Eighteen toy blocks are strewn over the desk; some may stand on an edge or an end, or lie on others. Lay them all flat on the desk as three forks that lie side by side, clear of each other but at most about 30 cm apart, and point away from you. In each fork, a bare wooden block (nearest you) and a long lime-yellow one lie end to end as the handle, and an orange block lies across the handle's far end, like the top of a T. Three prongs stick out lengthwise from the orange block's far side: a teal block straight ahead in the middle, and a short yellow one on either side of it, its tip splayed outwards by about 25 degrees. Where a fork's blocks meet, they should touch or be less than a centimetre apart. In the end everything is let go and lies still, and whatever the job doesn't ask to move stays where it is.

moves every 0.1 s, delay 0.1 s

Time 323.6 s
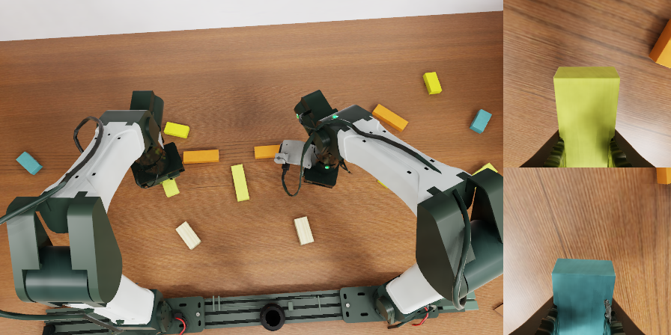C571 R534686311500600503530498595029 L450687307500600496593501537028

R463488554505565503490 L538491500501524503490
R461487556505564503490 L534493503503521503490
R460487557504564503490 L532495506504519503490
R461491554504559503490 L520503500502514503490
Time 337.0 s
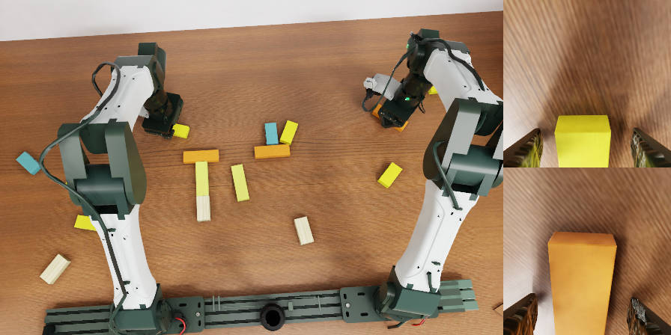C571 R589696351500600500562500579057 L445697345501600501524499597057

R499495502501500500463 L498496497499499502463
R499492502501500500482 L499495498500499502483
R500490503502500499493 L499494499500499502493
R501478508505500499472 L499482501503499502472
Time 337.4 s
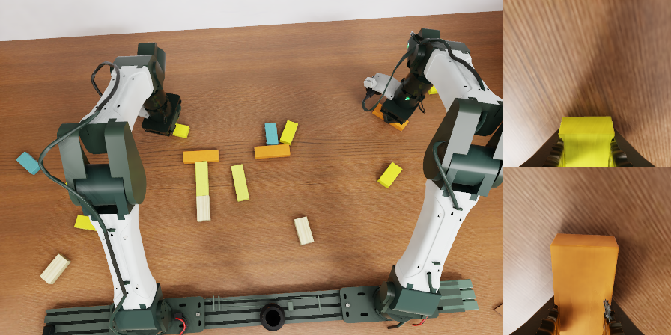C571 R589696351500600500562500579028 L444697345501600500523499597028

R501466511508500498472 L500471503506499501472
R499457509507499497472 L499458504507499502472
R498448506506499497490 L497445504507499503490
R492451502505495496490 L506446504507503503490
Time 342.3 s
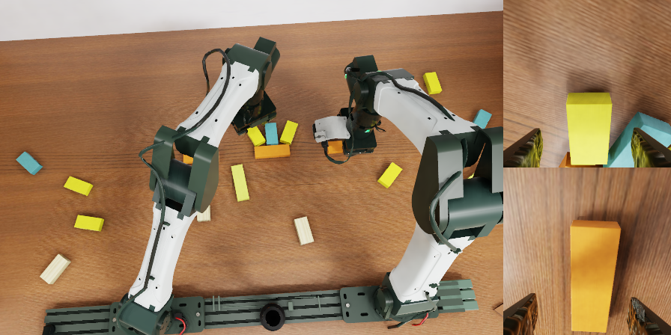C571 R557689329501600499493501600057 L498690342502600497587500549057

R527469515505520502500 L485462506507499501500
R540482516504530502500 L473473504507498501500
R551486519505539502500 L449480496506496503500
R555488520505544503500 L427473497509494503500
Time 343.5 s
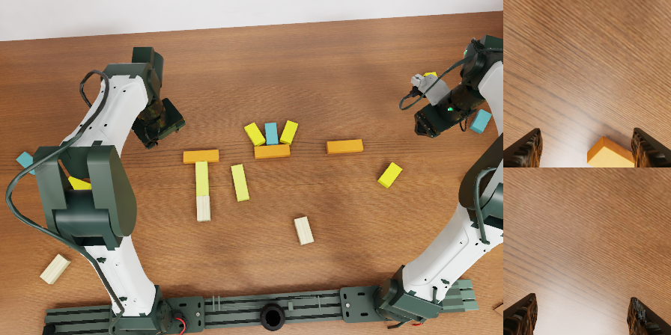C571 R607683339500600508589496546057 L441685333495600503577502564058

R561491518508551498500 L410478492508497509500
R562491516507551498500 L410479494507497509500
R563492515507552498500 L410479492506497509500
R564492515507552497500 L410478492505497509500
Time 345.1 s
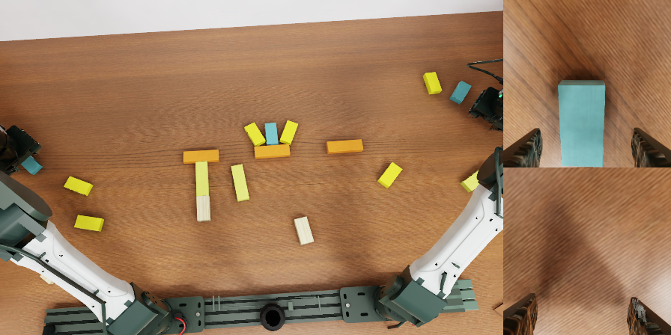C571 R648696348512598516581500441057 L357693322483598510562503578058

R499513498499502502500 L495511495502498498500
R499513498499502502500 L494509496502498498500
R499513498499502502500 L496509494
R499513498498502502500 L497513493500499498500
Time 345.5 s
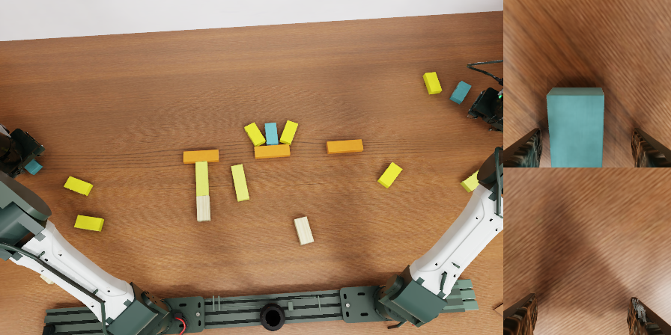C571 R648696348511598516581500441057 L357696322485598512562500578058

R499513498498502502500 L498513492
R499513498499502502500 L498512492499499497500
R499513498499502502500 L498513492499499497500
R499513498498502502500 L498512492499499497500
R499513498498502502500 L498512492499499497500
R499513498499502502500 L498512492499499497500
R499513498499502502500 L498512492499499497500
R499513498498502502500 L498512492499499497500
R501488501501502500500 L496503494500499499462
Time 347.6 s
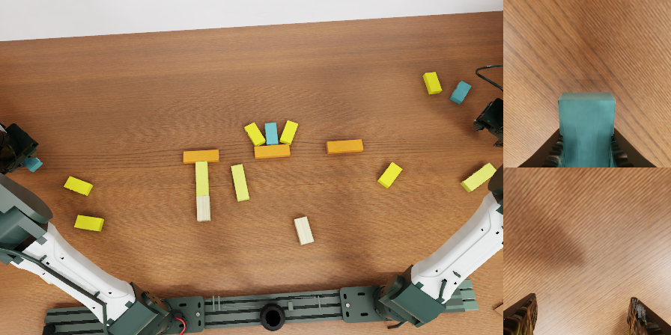C571 R642689332506600505574499433057 L364687321488599510565500576029

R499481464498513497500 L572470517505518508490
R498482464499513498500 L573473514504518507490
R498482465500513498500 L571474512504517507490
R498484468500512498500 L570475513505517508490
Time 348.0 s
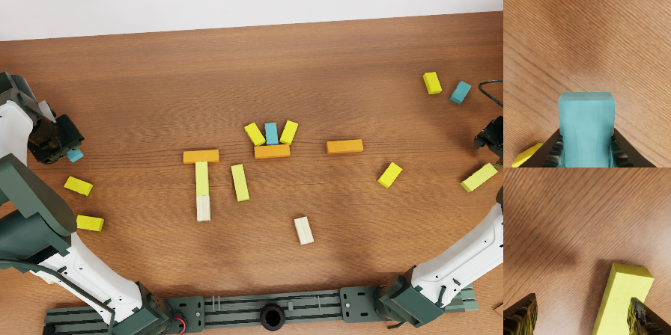C571 R639688319503600499566498425057 L391685327489598514580501560029

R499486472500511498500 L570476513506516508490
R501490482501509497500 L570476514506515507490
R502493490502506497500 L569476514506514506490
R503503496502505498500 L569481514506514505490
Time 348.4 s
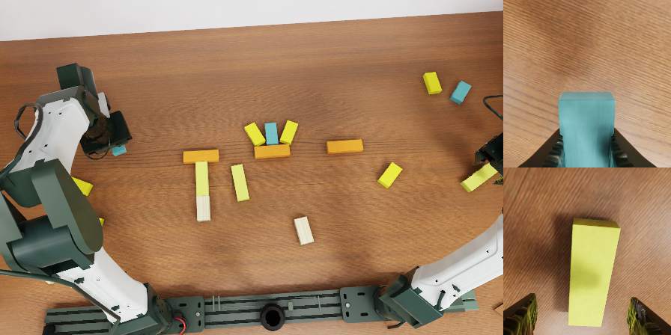C571 R637689310500600496559497420057 L418685331490598517592503539029

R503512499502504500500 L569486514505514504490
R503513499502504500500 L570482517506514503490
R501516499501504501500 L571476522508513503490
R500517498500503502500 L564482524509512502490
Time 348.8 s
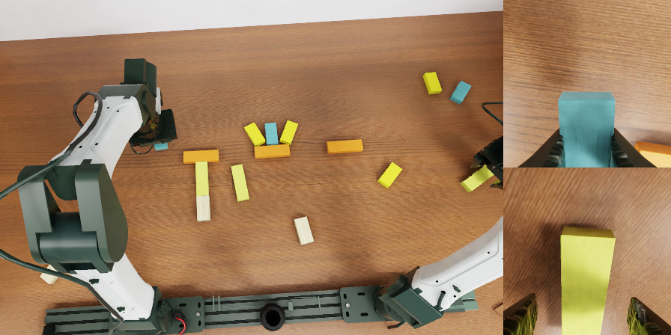C571 R638693310501600499557499418057 L445685334492598519598504518029

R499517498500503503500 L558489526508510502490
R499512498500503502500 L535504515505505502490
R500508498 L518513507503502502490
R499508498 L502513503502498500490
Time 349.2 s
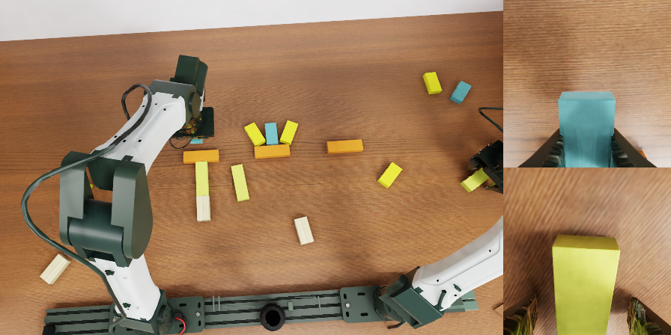C571 R638696310499600500557500418057 L464687339496597523600504504029

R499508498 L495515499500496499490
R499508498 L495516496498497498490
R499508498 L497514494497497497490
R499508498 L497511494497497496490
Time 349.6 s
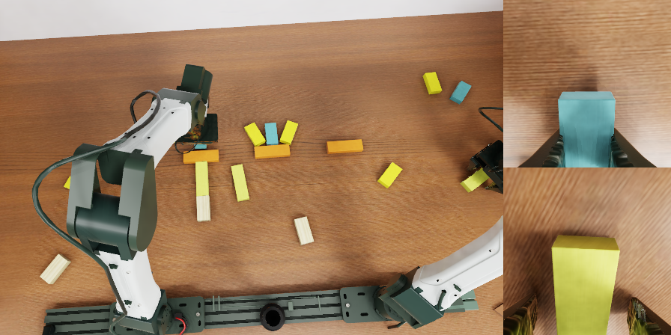C571 R638696310499600500556500417057 L465695337496598521600503504029

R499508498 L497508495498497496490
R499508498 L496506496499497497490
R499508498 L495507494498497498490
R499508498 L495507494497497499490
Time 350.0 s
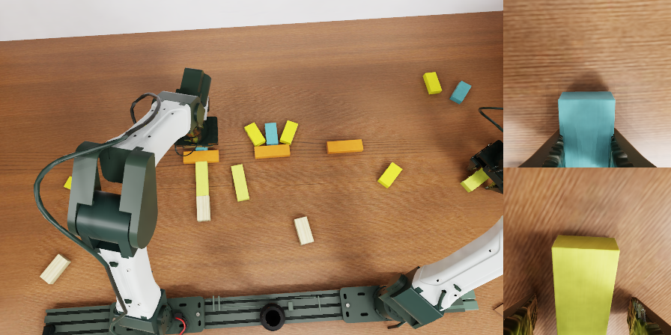C571 R638696310499600500556500417057 L465697337499598520600500504029

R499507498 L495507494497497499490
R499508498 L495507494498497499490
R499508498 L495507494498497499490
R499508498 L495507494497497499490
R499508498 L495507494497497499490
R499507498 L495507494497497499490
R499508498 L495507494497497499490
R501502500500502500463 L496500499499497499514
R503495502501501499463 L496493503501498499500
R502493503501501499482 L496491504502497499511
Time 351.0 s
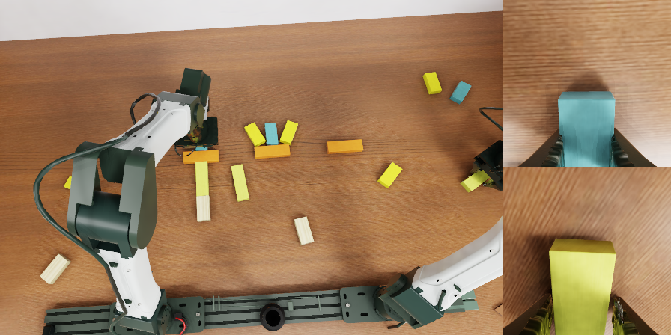C571 R639696310500600500556500417033 L466696337500598520600499504035

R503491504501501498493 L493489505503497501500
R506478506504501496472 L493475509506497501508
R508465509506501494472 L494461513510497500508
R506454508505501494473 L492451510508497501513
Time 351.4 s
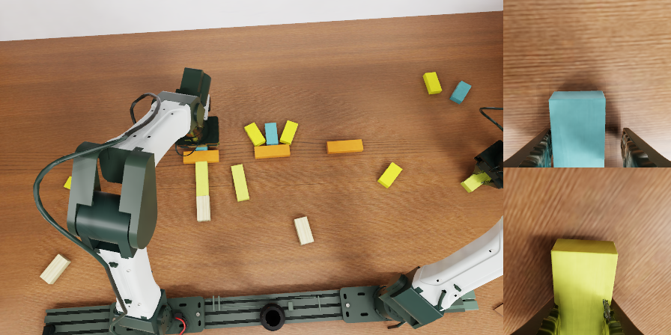C571 R638696310499600500556501417028 L467696337502598520600498503046

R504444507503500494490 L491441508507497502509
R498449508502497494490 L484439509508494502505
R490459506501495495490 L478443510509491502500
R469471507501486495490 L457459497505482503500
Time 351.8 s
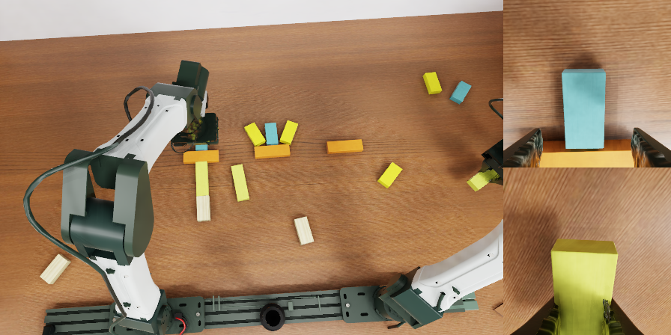C571 R636688308497600499556500417028 L465688334501599517600499504057

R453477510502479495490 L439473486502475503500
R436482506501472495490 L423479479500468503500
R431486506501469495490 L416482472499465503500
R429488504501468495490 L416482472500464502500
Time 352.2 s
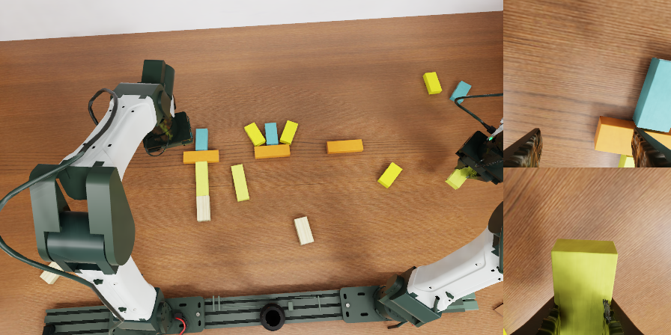C571 R618684310497600497573500432028 L447685329496599511596501528058

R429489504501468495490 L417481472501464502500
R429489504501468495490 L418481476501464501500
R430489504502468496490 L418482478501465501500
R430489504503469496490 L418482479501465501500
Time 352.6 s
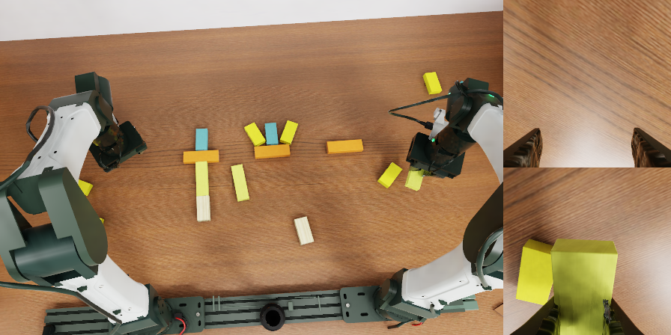C571 R591684310499600494593499464028 L420686319494600503578503562058

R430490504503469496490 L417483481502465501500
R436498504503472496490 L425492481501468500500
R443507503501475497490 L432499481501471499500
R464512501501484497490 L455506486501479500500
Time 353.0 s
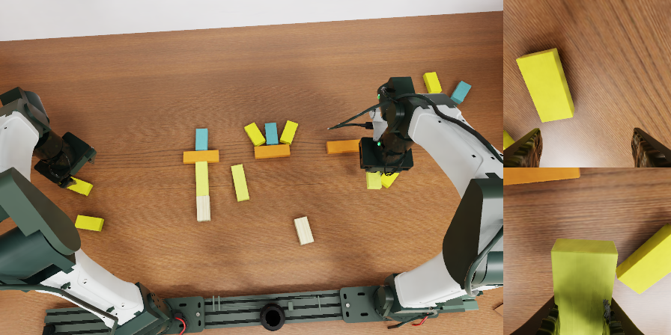C571 R566684311501600495600499498028 L395685310496600498551504586058

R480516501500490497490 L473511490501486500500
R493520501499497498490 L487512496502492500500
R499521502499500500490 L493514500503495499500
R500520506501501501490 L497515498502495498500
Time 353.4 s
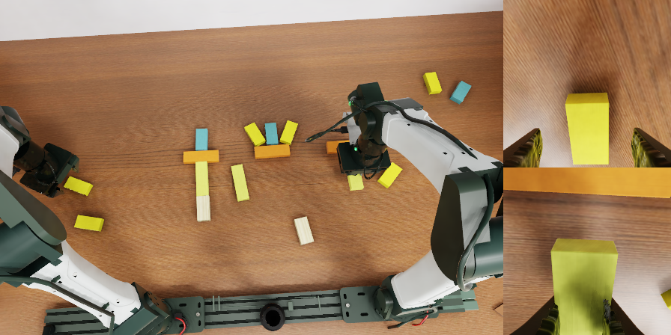C571 R559690312502600496600499508028 L387691307498600497539503592058

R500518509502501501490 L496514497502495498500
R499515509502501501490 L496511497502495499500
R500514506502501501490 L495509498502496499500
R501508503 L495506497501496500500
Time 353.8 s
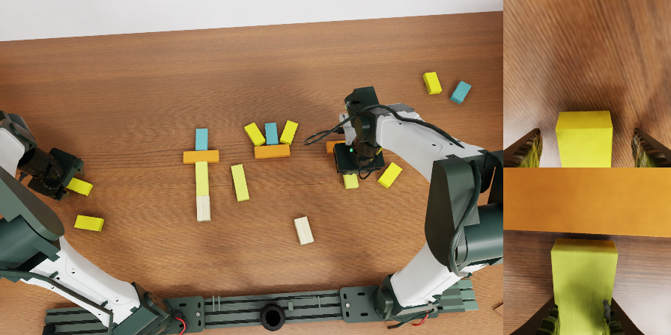C571 R558696315500600499600500508028 L387697307501600499538501593058

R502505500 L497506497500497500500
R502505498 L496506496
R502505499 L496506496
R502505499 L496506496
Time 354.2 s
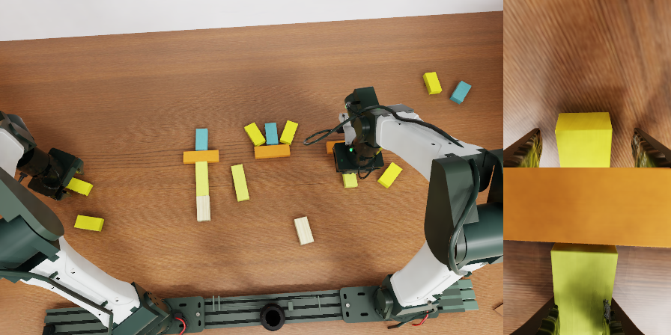C571 R558696316500600500600500508028 L387697307501600499536500593058

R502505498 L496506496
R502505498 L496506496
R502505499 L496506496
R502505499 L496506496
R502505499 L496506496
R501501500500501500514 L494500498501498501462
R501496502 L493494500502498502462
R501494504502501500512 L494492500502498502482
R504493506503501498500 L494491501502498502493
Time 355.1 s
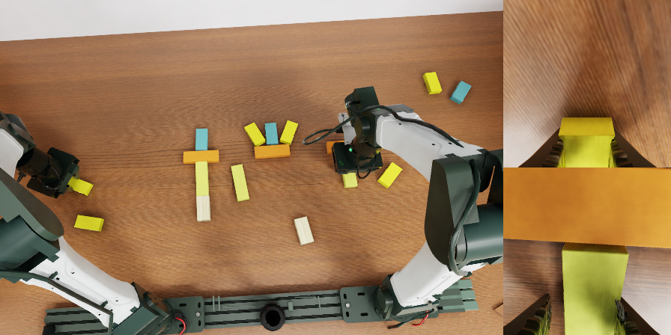C571 R557696316497600499600503508040 L386697307501600500536500593028

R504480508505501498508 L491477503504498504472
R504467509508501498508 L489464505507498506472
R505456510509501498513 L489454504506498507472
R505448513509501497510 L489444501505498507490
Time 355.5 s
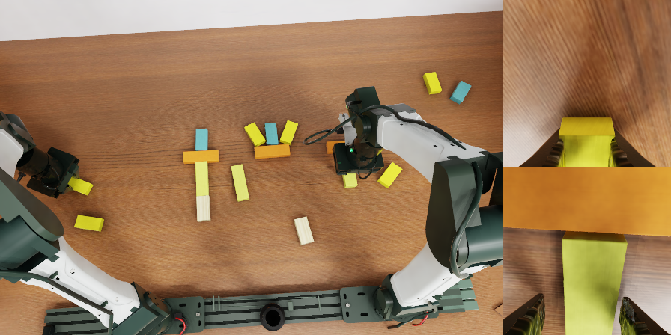C571 R557694314497600499600503508050 L386696307501600500536500593028

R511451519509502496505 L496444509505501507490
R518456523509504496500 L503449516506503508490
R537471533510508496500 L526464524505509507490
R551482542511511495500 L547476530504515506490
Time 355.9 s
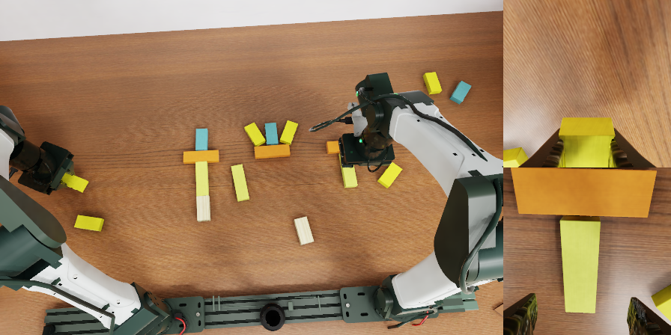C571 R560684317498600501600502505058 L389687308501600500539500592028

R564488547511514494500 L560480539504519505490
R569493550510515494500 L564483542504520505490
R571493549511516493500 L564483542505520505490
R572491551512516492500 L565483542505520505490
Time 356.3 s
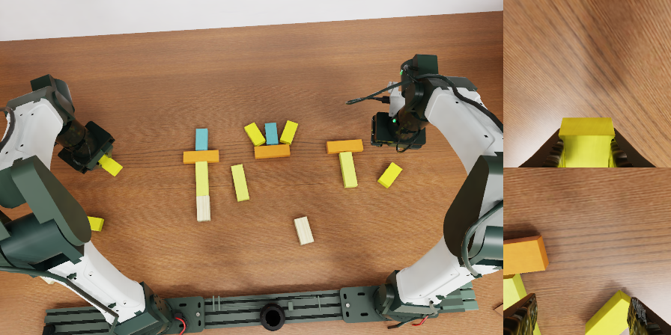C571 R580683329502600510599500487058 L412686320500600500561500580028

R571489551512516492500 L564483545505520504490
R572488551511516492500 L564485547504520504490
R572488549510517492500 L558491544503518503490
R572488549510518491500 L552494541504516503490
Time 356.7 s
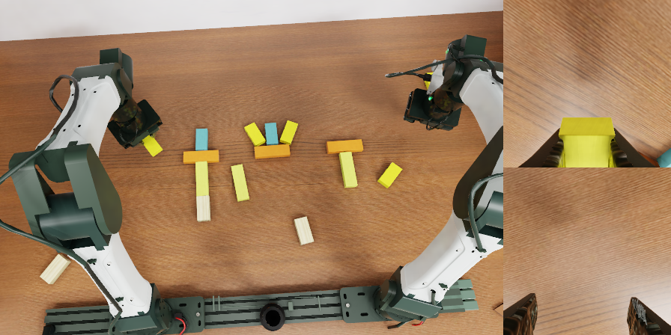C571 R603683344509598519595497469058 L436685334500600502580499561028

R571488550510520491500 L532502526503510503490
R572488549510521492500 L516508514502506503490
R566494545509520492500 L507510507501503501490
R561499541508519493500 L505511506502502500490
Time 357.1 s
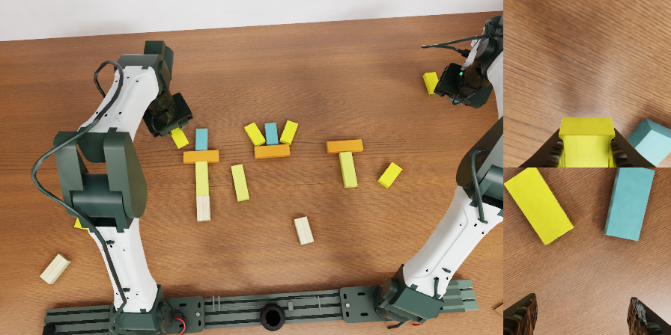C571 R626682361519595526588496452058 L449690340500600500587500550028

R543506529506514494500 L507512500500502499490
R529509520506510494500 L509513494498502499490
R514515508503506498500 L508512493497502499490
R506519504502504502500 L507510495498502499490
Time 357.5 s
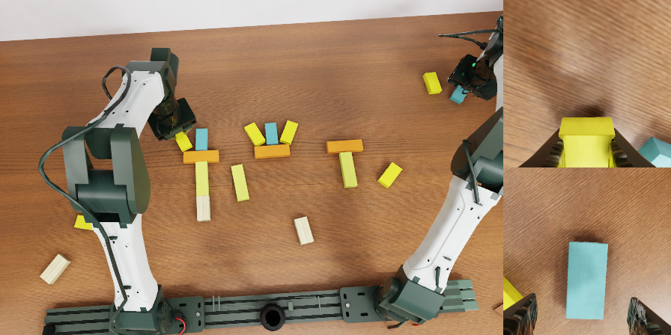C571 R638688369525593528581495442058 L451696340500600498587500549028

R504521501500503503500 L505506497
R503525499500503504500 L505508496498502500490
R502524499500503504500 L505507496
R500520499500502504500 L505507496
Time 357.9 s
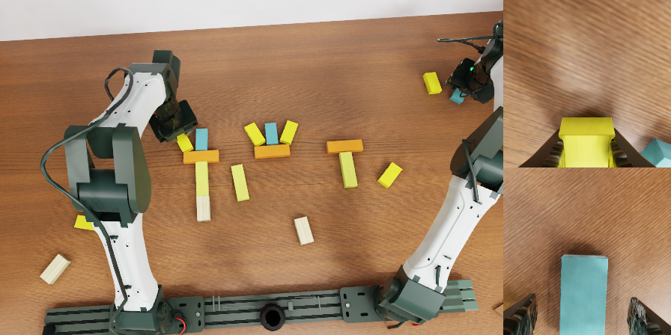C571 R639693370524593529581498441058 L451697339501600498587501549028

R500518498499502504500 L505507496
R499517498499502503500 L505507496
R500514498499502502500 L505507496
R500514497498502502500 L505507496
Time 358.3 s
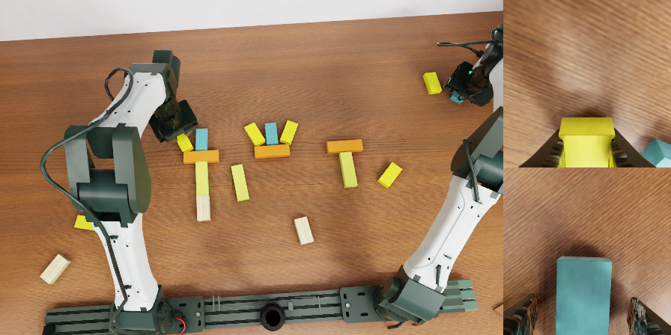C571 R639696370521593530581500441058 L451697339501600498587501549028

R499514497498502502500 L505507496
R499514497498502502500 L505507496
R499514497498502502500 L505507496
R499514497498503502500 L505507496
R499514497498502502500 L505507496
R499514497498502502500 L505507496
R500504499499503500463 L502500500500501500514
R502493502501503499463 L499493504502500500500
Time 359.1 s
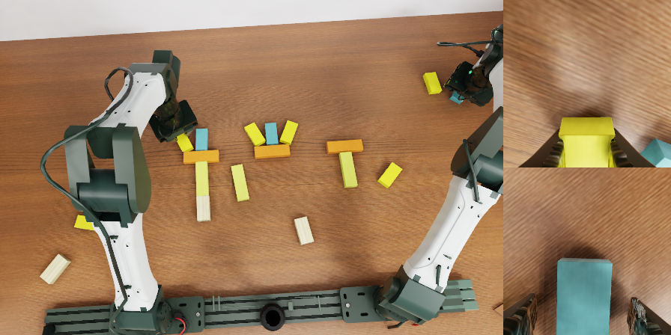C571 R639696370521593530581500441048 L451697339501600498587501549028

R502491503501502499482 L499491505503500500510
R502488504502502498492 L500489507504500500500
R504471509506502497472 L500476510507500500500
R506455512509502495472 L500462514510500500500
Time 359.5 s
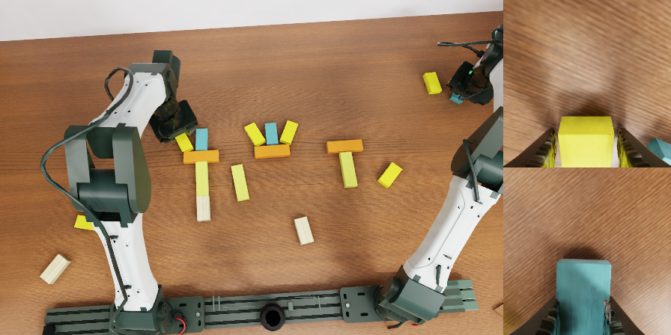C571 R640696370522593530581500441028 L451697339501600498587500549040

R502446508506502495472 L500451511509501501518
R498437504504501496490 L502441508508501501518
R492438505505500495490 L501438510509501502509
R487446505506498495490 L501442512510501502500
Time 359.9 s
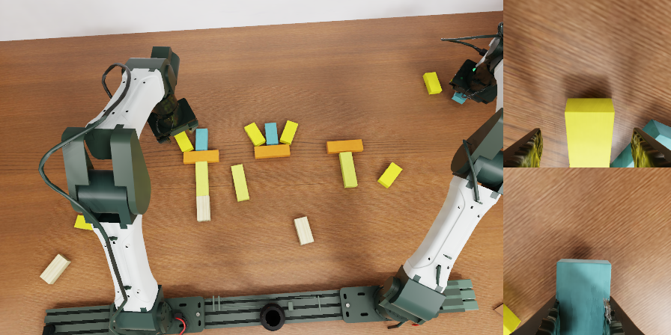C571 R639691368520594527581500441028 L452692338501600496587501548057

R462457498505492495490 L489458500508496502500
R440466491504486496490 L477472487506491502500
R423471485504482496490 L458478466505482502500
R417472483504479495490 L442480454505474503500
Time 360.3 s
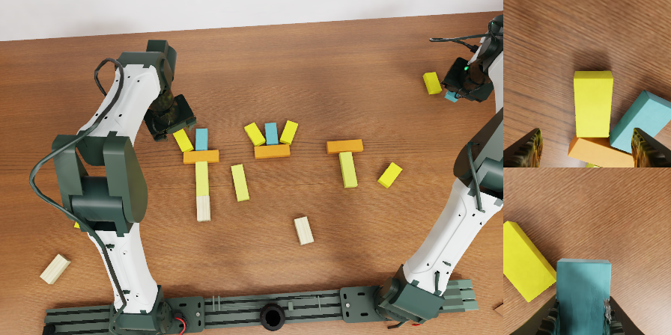C571 R627686366519593530585499448028 L450686334501600496586501550057

R417475480504479495490 L432478446505469504500
R418477480505478496490 L431478444507467505500
R421479479505479496490 L431480443506467506500
R422480479505479495490 L431483440505467506500
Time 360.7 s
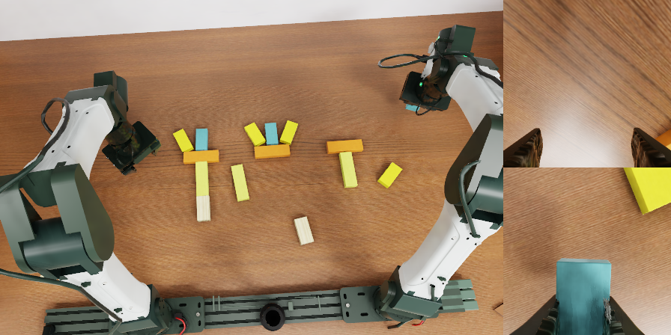C571 R598685358513593535595498470028 L430685315501600496567502574057

R422481480505479496490 L431485441504468506500
R421482480505480497490 L432486439504468506500
R429487482505482498490 L437491445504471506500
R437492485506484498490 L443496450503474507500
